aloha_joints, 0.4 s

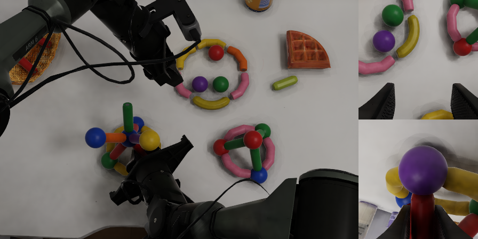R joints 76 123 -58 -94 38 -61, 222 81 49, 68 30 -67, -58 77 -25, 17. L joints -26 119 -92 -33 67 55, 343 28 146, -15 -48 -87, -90 -30 32, 45. Camera -2 4 805, 36 1 -93, 2 -100 -1
[-0.447, 2.074, -1.608, -0.573, 1.161, 0.957, 0.45, 1.333, 2.155, -1.018, -1.642, 0.671, -1.070, 0.17]

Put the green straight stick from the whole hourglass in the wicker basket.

[-0.380, 1.838, -1.388, -0.504, 1.191, 0.689, 0.46, 1.338, 2.155, -1.018, -1.640, 0.669, -1.074, 0.05]
